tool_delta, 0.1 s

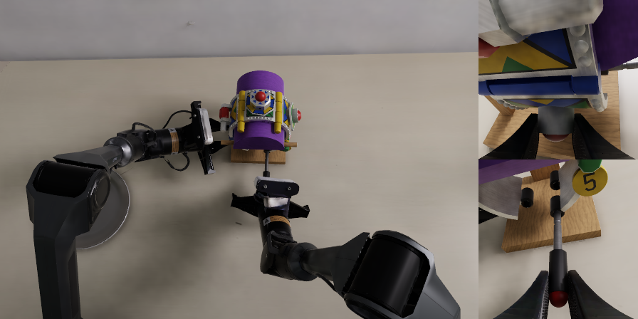R 38 819 322, -8 54 84, 96 25 -8, 15. L -41 810 445, 87 39 31, 19 32 -93, 26. Camera 872, -2 90 43, 100 3 0

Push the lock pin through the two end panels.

R503492497502500499485 L502503504500502497498
